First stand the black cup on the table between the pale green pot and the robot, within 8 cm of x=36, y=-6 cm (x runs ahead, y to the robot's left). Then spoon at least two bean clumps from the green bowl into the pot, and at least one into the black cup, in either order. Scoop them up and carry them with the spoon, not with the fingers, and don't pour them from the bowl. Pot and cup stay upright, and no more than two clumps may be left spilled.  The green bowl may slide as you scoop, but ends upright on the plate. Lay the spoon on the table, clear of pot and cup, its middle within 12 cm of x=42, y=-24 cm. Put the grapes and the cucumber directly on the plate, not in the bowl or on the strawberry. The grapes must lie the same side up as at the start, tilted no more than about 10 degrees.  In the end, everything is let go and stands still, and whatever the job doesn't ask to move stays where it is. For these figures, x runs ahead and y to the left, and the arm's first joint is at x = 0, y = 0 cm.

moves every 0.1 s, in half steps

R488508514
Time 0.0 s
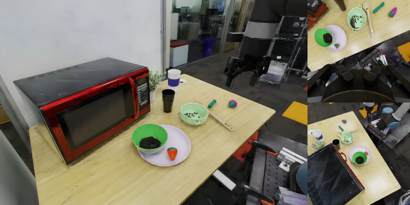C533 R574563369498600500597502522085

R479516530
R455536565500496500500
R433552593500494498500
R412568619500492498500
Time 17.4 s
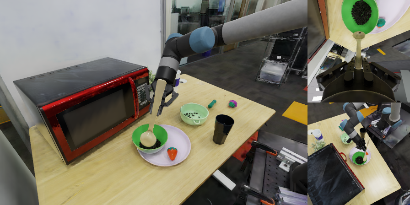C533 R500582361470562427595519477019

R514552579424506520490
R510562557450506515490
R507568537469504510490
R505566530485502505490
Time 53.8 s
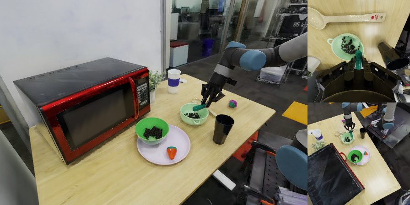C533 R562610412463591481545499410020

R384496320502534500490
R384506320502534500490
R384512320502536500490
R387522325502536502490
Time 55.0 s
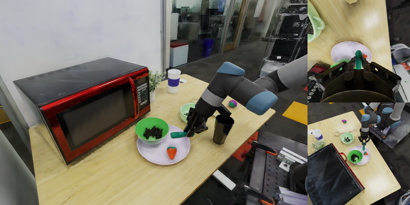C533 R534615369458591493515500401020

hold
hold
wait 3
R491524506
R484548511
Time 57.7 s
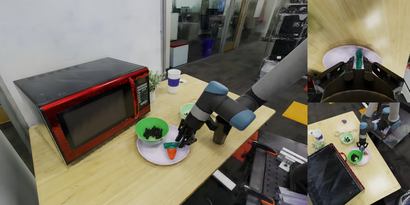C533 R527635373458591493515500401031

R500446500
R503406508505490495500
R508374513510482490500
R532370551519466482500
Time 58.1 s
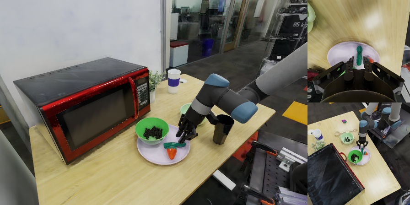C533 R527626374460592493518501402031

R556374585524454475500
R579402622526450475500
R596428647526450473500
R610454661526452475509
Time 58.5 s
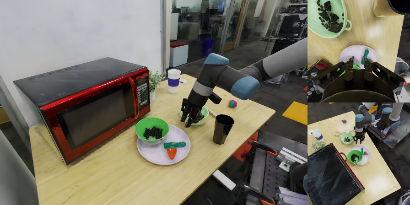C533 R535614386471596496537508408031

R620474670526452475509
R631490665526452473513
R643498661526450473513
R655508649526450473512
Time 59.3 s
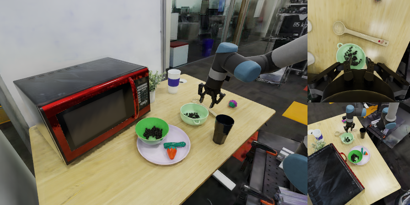C533 R571614422492599510574513434049

R690532598527448471509
R688536598527450471511
R687536603525450471509
R684538607525450471511
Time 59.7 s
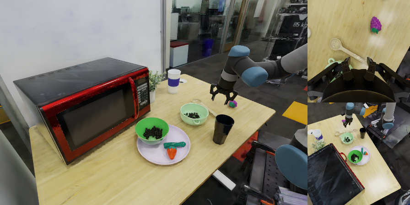C533 R593618435500598521587510452058

R681540612525452471509
R670540612524454473511
R662538611522458476509
R630532592517466481506
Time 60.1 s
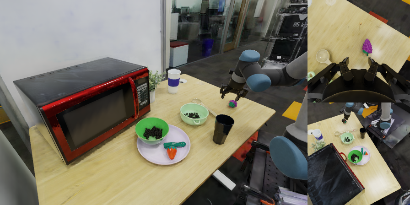C533 R613623449506595532596504471067

R603526573514474485500
R565516547508484490500
R540510529505490495500
R521504515504494497500
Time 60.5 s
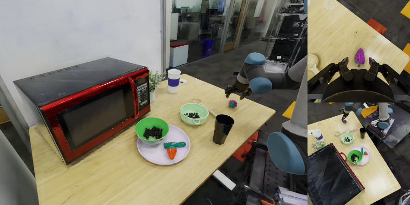C533 R623625456507593536598500479070

R510502508
R505500505
hold
hold
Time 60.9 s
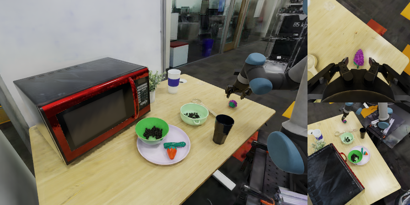C533 R624625456507593537598500480070

hold
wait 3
R502514500500508500500
R502526502500514500500
R502542502500516500490
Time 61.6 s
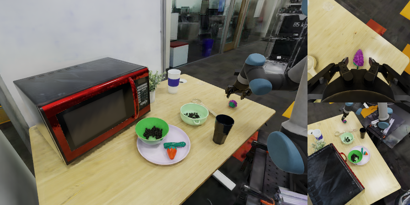C533 R624627457508593537598500478070

R502554502500514500490
R500556502500508500490
R500554500
R498540498
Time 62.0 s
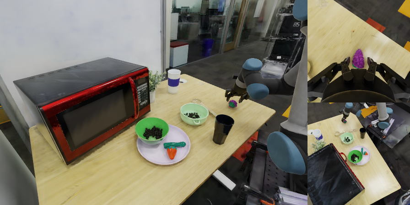C533 R625633457510593537597500474060

R497526496
R497516496498500498460
R497508496498500498460
R497504496498500498460
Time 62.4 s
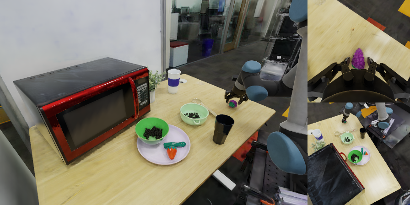C533 R625635457510593536596500474056

R497502496
R498502498500500500460
R498502498500500500460
R500502498500500500460
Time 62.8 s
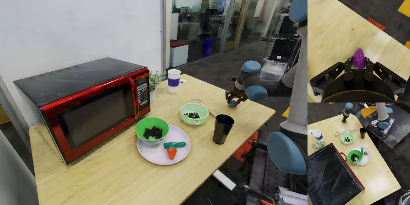C533 R624635457510593536596500474040

R500502498500500500460
R497474496500492500490
R495446495500486500490
R463416472500462500490
R432394451500440502490
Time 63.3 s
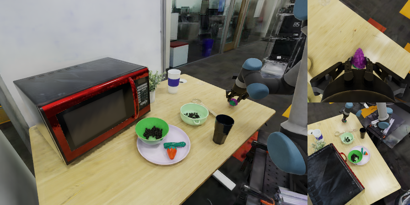C533 R623630456508593536598499480040

R397398425500430502490
R369408406500428502490
R350426391500432500490
R339440383500440500490
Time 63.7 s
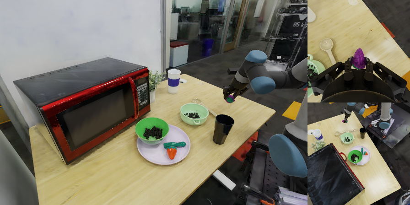C533 R609619446497593537600500509040

R334454377500442500490
R331462376500442500490
R329468374500440500490
R329472372502440502490
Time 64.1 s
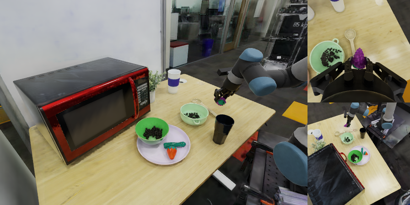C533 R588615432488593535594500533040

R329476372502438502490
R328480370502438502490
R326486371500438500490
R326490371500436500490
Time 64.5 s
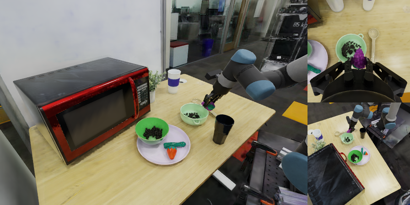C533 R567612417479593531583500556040

R326496371500436500490
R326500371500434502490
R331508376500434502490
R336512379500434502490
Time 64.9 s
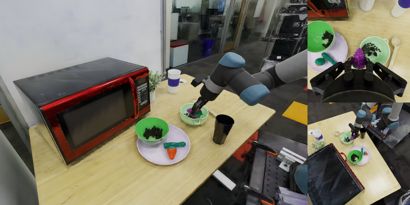C533 R546613401472593524565500576040

R366514400500444500490
R392512420500454500490
R430508448500470500490
R456504469500482502490
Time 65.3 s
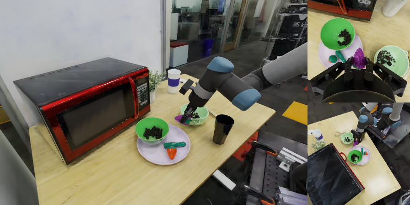C533 R533614391468593518548500587040

R477502484500490502490
R489500494
R494498499
R496498501
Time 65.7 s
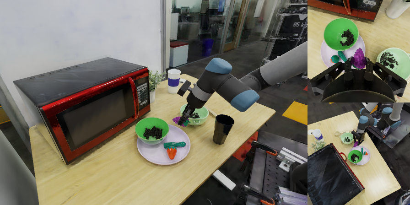C533 R531615389467593517546500589040

R496496501
R498498500
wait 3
R490522500
R477546498
R467572496
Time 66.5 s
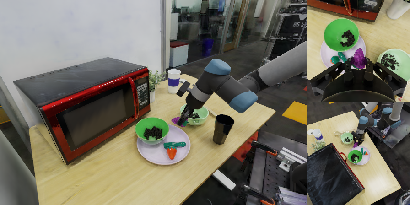C533 R529617389466593517545500589040

R460590493
R462592493
R464590490
R472576493
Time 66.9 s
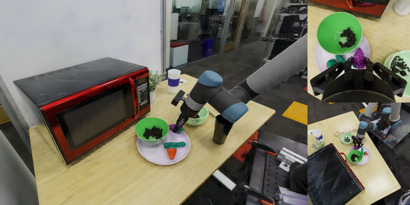C533 R524627388466593517545500589040

R477562494
R485542495
R491526497
R496514499500502498514
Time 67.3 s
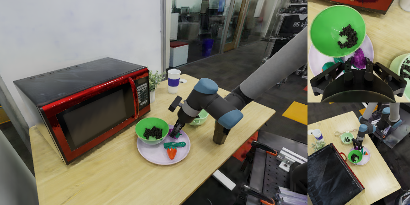C533 R522633388466593517545500589040

R500508500500502498511
R500504500500500500511
R500502500500500500511
R502502500500500500511
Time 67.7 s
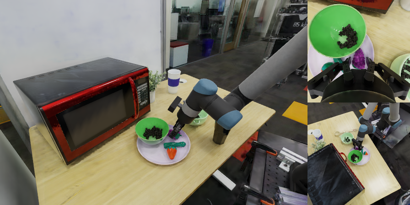C533 R522633388467593517546500589052

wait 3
R509478494
R516454489
R525422483497500494500
R533396478496500491500
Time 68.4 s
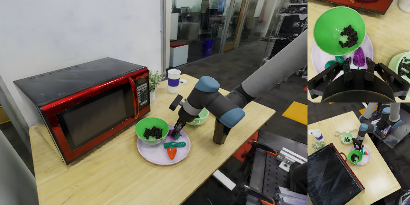C533 R524629387467593516546500589051

R536380475490500477500
R538370475483500464500
R538366475478500455506
R538362475475500450506
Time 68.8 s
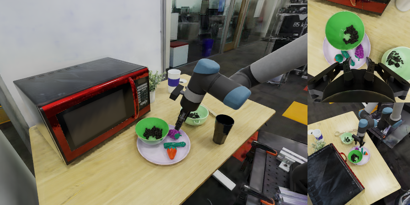C533 R528616384480597510546500589051

R532376476477500453509
R529390479480500459509
R520420484487500472505
R512446490491500483500
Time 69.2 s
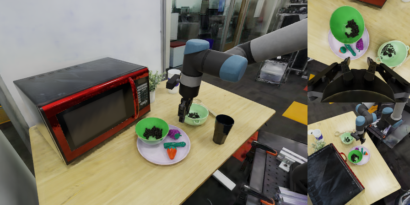C533 R532603381497600501546500589059

R505466495496500491500
R502480498
R500486498
R500490500
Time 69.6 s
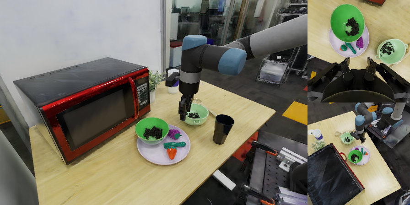C533 R532601381501600500546500589060

R498492500
R498494500
hold
hold
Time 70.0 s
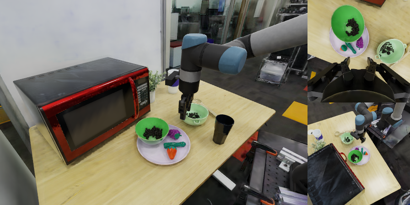C533 R532600381501600500546500589060

hold
hold
hold
hold
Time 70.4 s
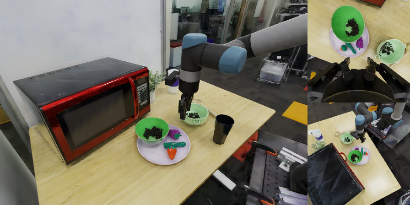C533 R532600381500600500546500589060

hold
hold
hold
hold
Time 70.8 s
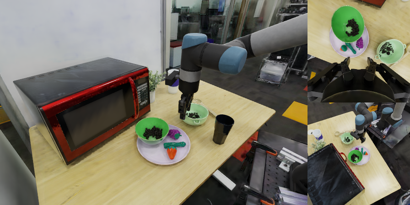C533 R532600381500600500546499589060

hold
hold
hold
hold
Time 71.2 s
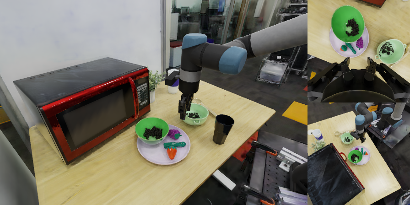C533 R532600381500600500546500589060

done
